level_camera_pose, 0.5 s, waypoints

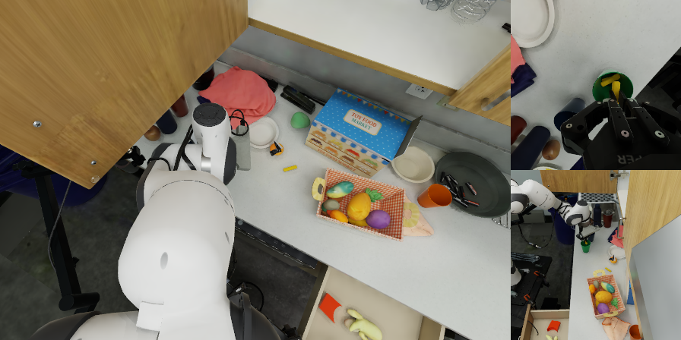R -123 756 327, -6 100 6, 5 6 -100, 12. Camera 1053, 0 92 40, 100 0 0
R469689332494600506505506400012

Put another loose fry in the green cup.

R469691332494600506505506400000
